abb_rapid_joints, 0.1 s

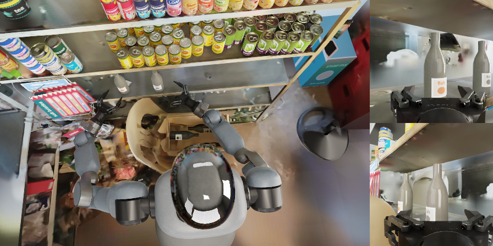R joints -43 78 -4 65 23 26 -27, 584 87 -221, 62 77 15, 78 -63 1, 103. L joints 49 -49 -19 -50 -52 -28 58, 586 379 -234, 82 -58 7, -58 -82 0, 86. Camera -9 31 951, 31 -1 -95, -9 -100 -2
T_ROB_R: MoveAbsJ [-43.2,78.2,-4.1,64.6,23.2,26.0,-26.8], vmax, fine, tool0;
T_ROB_R: g_MoveTo 102.8;
T_ROB_L: MoveAbsJ [49.1,-49.1,-19.4,-49.7,-51.8,-28.4,57.6], vmax, fine, tool0;
T_ROB_L: g_MoveTo 86.5;

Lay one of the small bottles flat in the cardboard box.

T_ROB_R: MoveAbsJ [-42.7,79.0,-4.4,63.5,23.2,27.1,-25.9], vmax, fine, tool0;
T_ROB_R: g_MoveTo 103.2;
T_ROB_L: g_MoveTo 85.7;
